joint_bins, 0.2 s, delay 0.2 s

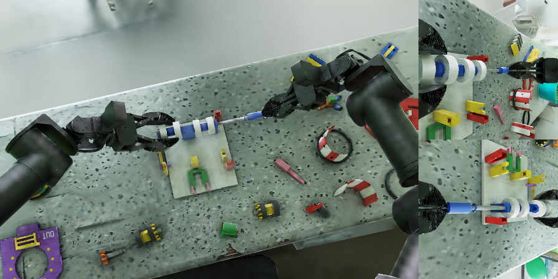R joints -51 -45 53 -59 -19 -6 78, 509 -233 53, -3 70 -71, 100 5 0, 0. L joints -71 42 -99 -76 55 -7 -42, 496 26 67, 5 -87 -49, -100 -5 0, 43. Camera 148 -13 1018, 31 -5 -95, -17 -99 0

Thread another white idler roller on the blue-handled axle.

128 128 128 128 128 128 128 0 129 127 128 130 128 127 128 0
